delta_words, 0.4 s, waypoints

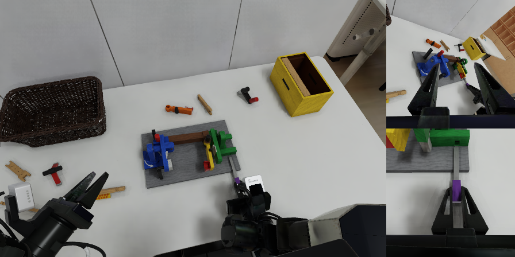R 129 649 198, -18 50 84, 98 1 20, 12. L -188 445 150, 43 15 89, 73 -63 -25, 50. Camera 671, 0 86 51, 100 0 0

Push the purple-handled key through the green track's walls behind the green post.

R left 2 up 2 away 8 tipleft 1 close 12 L right 0 open 1
